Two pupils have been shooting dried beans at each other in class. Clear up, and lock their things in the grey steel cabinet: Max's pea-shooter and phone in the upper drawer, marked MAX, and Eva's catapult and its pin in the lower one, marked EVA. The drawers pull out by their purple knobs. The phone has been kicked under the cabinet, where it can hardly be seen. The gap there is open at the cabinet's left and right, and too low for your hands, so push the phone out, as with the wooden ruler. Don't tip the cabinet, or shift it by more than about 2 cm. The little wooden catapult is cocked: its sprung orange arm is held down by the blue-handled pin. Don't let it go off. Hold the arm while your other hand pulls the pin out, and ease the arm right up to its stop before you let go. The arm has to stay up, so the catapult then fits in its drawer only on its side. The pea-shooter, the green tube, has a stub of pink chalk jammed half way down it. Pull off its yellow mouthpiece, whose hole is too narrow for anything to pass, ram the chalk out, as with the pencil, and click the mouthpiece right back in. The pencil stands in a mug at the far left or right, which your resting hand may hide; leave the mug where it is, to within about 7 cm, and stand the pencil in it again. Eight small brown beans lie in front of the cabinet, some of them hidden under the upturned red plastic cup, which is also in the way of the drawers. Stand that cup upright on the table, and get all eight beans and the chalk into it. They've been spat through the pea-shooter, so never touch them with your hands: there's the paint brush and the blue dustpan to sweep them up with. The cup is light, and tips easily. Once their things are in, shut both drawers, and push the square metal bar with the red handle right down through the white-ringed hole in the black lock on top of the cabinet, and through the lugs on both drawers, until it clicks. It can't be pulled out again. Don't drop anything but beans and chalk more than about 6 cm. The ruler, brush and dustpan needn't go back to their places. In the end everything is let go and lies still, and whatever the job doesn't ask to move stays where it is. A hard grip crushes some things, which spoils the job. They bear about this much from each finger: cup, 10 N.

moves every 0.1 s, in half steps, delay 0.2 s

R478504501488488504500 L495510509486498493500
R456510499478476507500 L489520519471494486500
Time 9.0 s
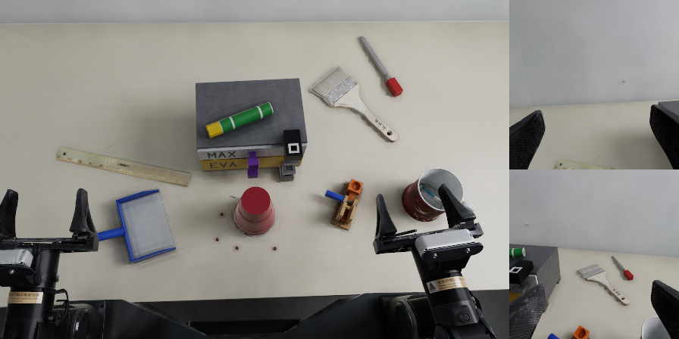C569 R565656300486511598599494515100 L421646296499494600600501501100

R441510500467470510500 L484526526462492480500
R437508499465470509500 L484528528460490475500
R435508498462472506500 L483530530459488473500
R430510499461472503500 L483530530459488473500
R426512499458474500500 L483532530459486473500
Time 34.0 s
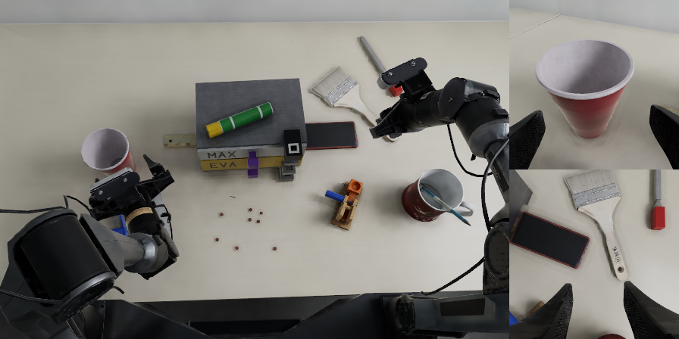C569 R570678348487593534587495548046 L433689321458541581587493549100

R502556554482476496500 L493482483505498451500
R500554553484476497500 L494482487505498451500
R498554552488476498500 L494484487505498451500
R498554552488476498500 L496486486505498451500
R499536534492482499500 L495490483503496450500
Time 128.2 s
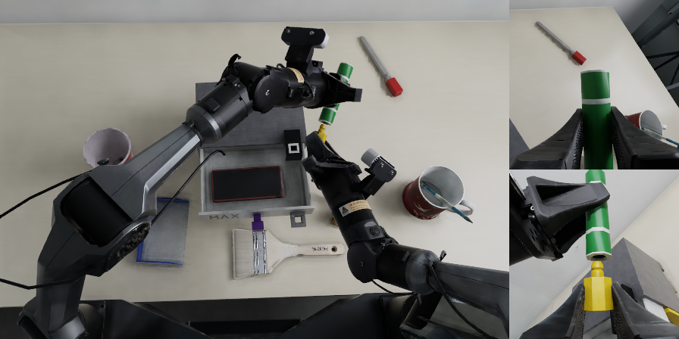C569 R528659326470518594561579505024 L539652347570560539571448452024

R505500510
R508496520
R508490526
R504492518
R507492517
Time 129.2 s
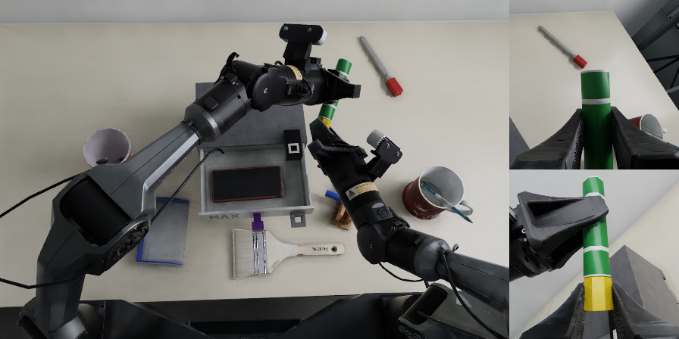C569 R529657332467520592563578506024 L538651349570559540571448452024

R509498503501504504490 L503506491
R507500498501504504490 L503506491
R505500493501504504490 L503504491
R502502488501504504490 L503504492
R505502491501504504490 L504502495
R506500496
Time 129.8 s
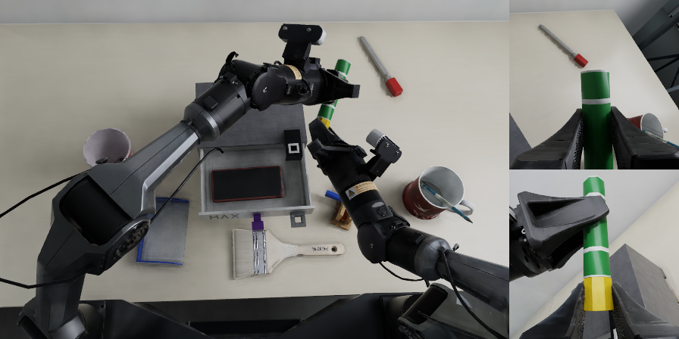C569 R529658332466520592562578506024 L538651348570560540571448453024

R505498498
R505498498
R505498498
R505498498
R504498499
hold
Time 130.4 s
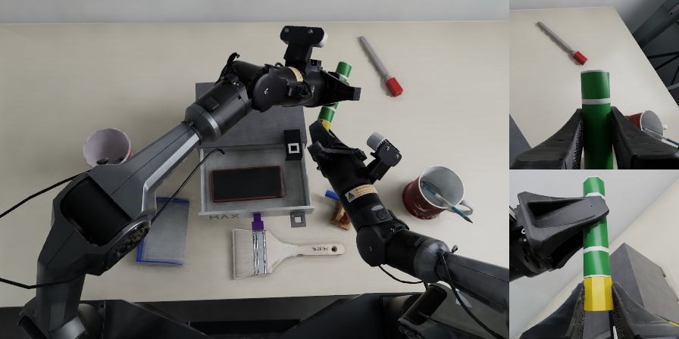C569 R529658331467520592561579505024 L538652347570560539571448452024

hold
hold
L499498504
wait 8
R500500500500500500523
R500500500500500500523
R498502499498500499515
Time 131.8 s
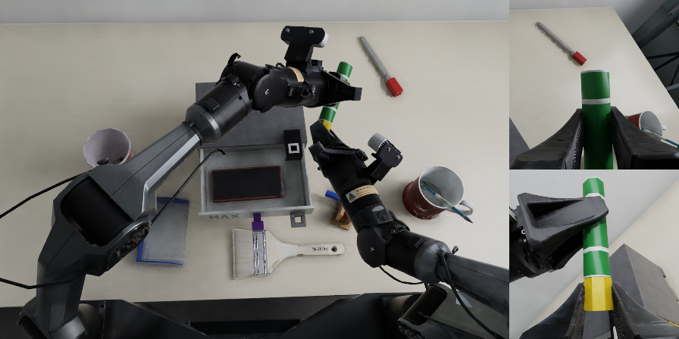C569 R530658331468519593561579505031 L539652347570560539571448452024

R497506497
R506502470
R513498445498498495500
R521514440495494479500
R528532451492492463500
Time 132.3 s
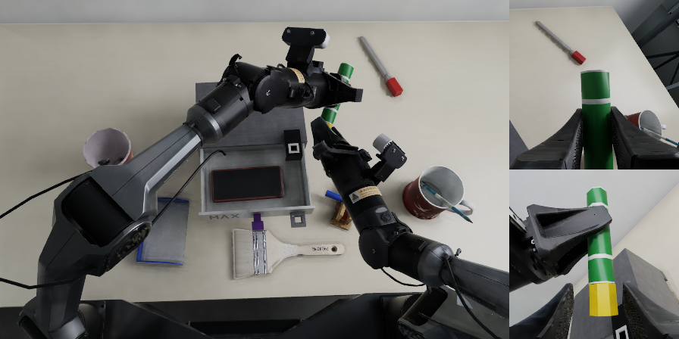C569 R532655328468516594559580506046 L539652347570560539571448452024

R524542468489488452500
R520546479489486447500
R520548486489484447500
R521550488489482447500
R519550488489482447500
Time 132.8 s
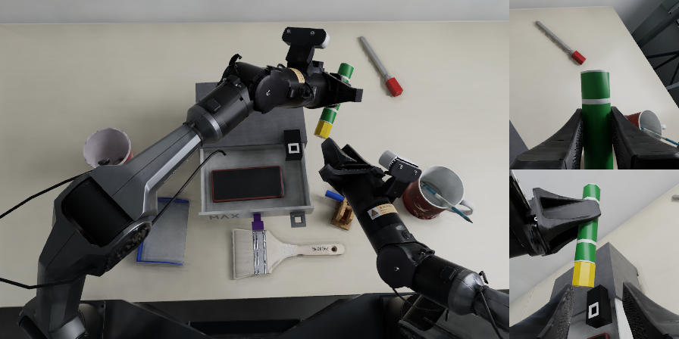C569 R538659322470528591579561507046 L539652347570560539571448452024

R517548487489478447500
R517546489489476447500
R519546490486476449500
R517542489486474450500 L492510476504510512490
R514538490487474453500 L484520450508520524490
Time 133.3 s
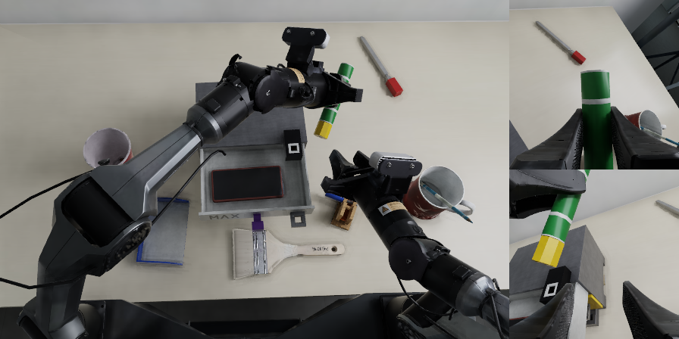C569 R543667321472542586593535513046 L539652347570560539571448452024

R513534492486472455500 L478528429510530533490
R515534493486472457500 L477528420510534537490
R515536493482470460500 L479526416510536537490
R515540493480468459500 L476528417511534536490
R516542491478466460500 L474528419511534536490
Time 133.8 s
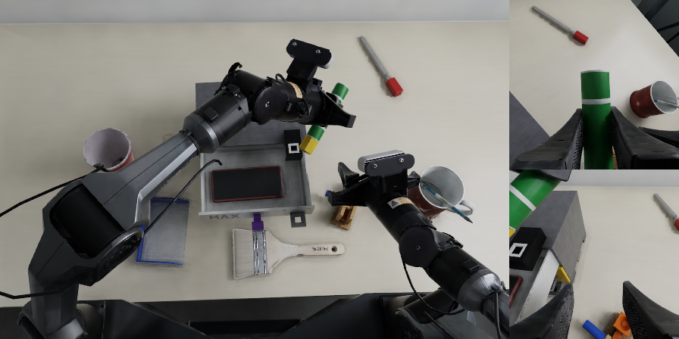C569 R548674319475558578596505527046 L535656338564570532570463439024

R517544489477464462500 L474528419509536535490
R517544489474462465489 L473528420509536535490
R517544489473460467489 L472526422509536535490
R517542489471458473494 L464532428508536537490
R517542487473456475500 L455536435508534539490
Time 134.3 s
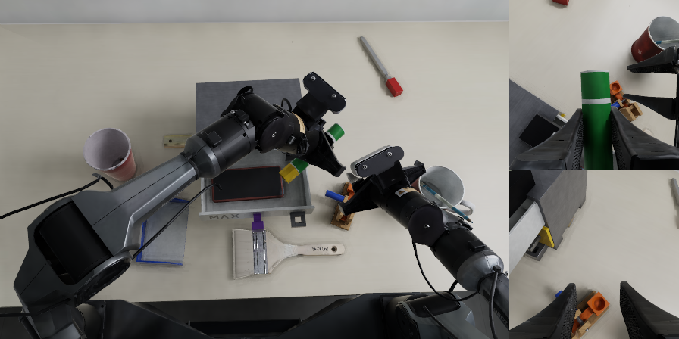C569 R554682318477575562585485550036 L531663321552583522557486419024

R515540486471454481500 L442542454502526537490
R515540486469454485500 L429544473501518534490
R515540486470452489500 L426548489498510531490
R516540484470450494500 L423552501497506527490
R515540482470450500500 L441562505495502520490
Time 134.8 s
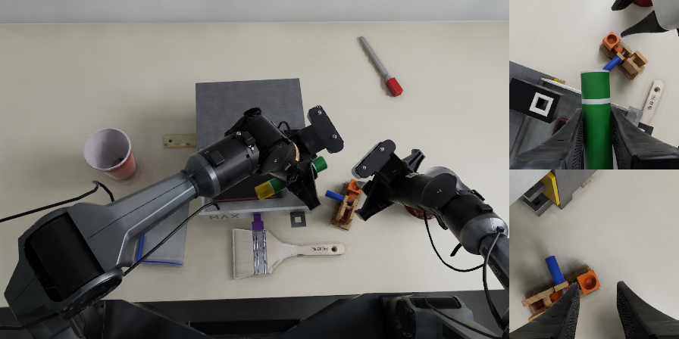C569 R559689317474588540565485574035 L521671312535592516543499410024

R516536480471450505500 L461572503498500512490
R507524481479464505500 L480570502
R499514485488478504500 L493570502
R494506487492490504500 L496548501
R493504491494494504500 L496528499
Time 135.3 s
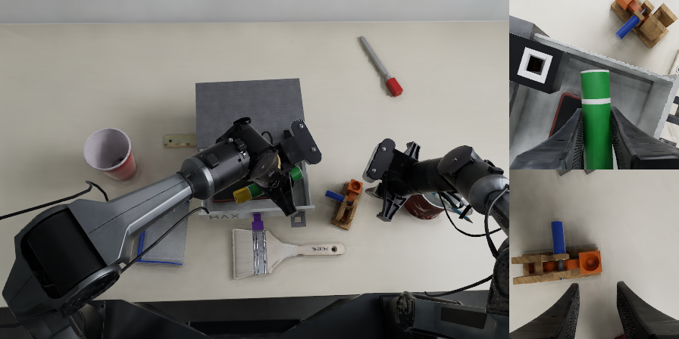C569 R563695316467592522545495589035 L513682313528595515542502409024

R493504491494496504500 L497512497
R493504491494496504500 L497510497
R494502494494498504500 L495510496497500503517
R495500496 L496510494497500503517
L496508494497500501511
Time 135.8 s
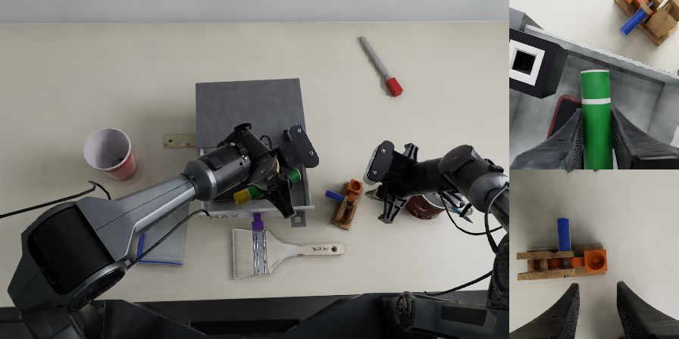C569 R563696315465592518542497591035 L513686314528595516542502409029

L495508496
L497486497
L499462497
L500464500
L500454500
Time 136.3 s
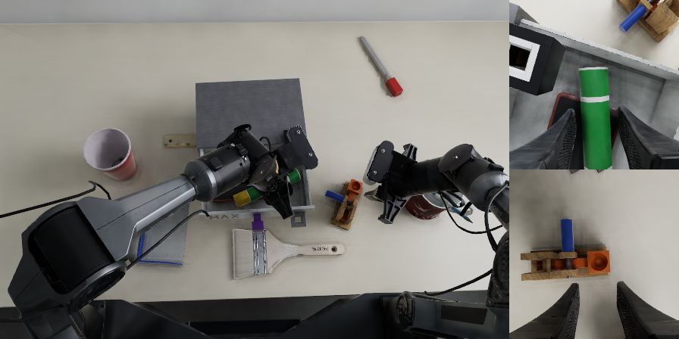C569 R562696315465592518541498591035 L513686313527595514542502409040

L499450502
L499446502
L499456504
L497462503
L495466502
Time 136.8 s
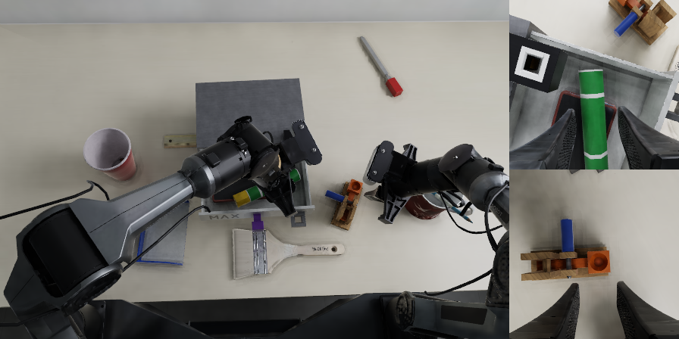C569 R562696315465592518542498591035 L513680312527595513541501409040

L497464503
L496462505
L496462505
L496464505
L496468505
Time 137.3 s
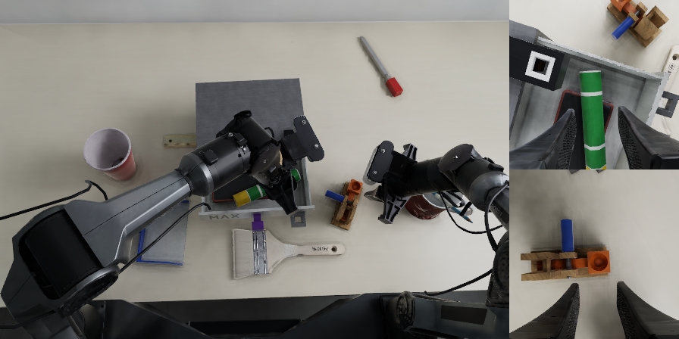C569 R562696315465592518542498591035 L513676312527595513541501409040

L494474504
L494480504
L496480505
L496482505
L496482505
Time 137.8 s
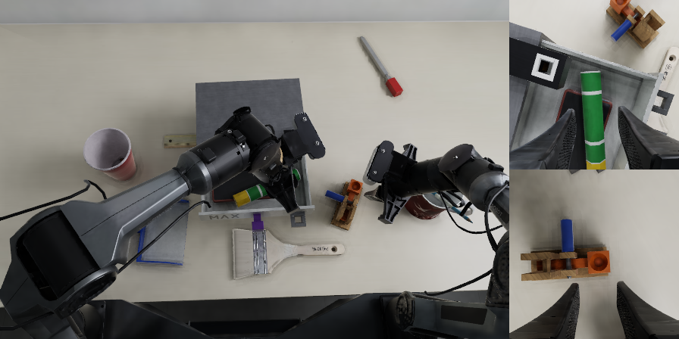C569 R562696315465592518542498591035 L513674312527595513541501409040

L497484503
L497490503
L499496502
hold
hold
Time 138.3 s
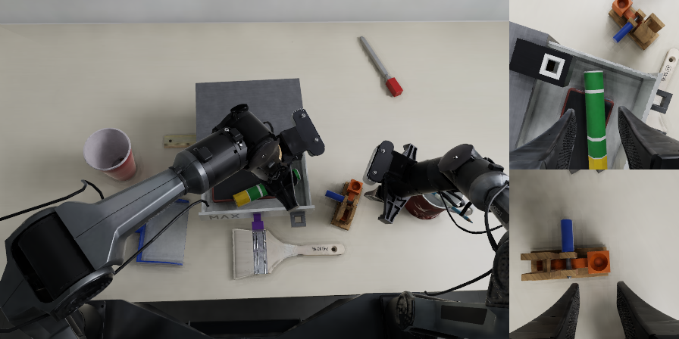C569 R562696315465592518542498591035 L513672313527595514542501409040

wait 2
R491522507500496500500 L485500482498486495500
R482546515500492500500 L468500465496470486500
R479558518503494499500 L458500456496458482500
R480558521506496496500 L459498454497456478500
R488538511504498495500 L462498451496456475500
R494522500 L462498451496456475500
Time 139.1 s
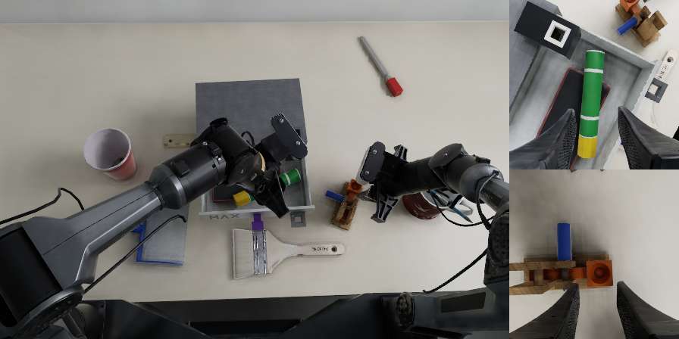C569 R559703318463591517540499592035 L505671307531593518560496420040

R498510493 L463500449496456475500
R501506492 L462500451495454477500
R501506492 L467506448495456477466
R501506492 L474512448495456477466
R500504494501498498477 L491530446497458478481
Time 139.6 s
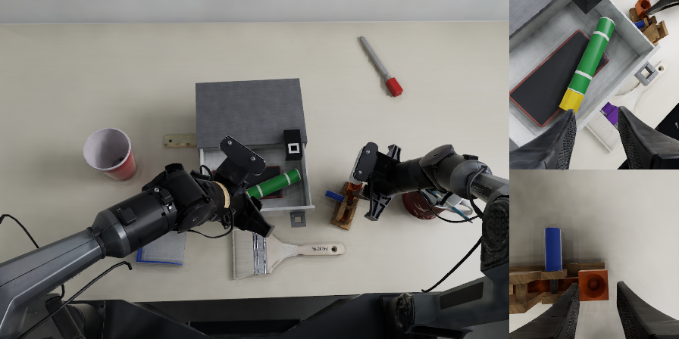C569 R558705319464592517540499592035 L497670297537589526579484441033

R499502497501498498477 L509544446497460480500
R500500500500500500487 L528556451498470482500
R500500500500500500487 L542560458498478487500
R500500500500500500487 L550566460498486489500
L549574462496488492500
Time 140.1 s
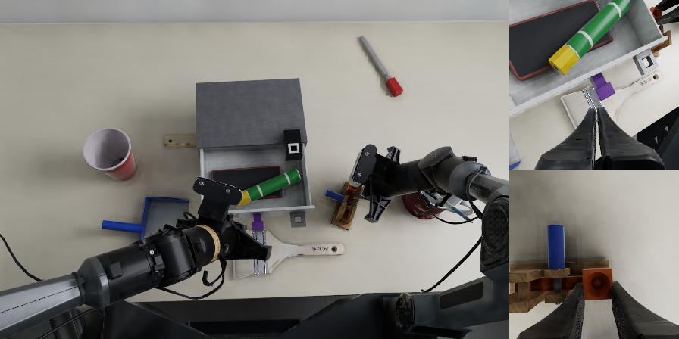C569 R558706318464592517539499592026 L497677286540584536590471467003

R500474500 L530554500498492495500
R500446500 L511534540501494496500
R498422499 L498518567
R495408502 L496512577503500499500
R489406507499502502490 L497508582504500499500
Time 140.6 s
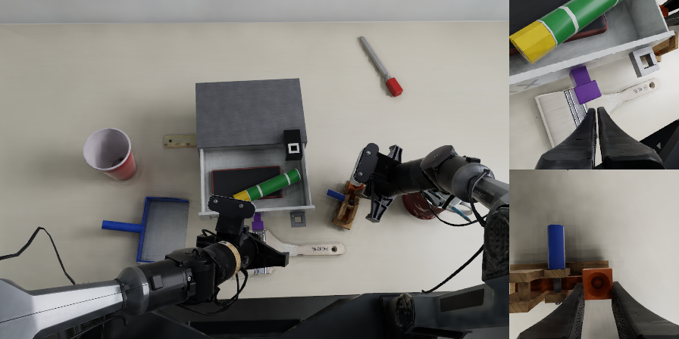C569 R559702317465592517539498592026 L503685287541582539591467474003

R484406509 L497508582
R482408509499506502490 L497508582503498497500
R484408509499506502490 L496508583504498495500
R484406509500506500490 L496508583504496495500
R482406509500506500490 L497506586506496496500
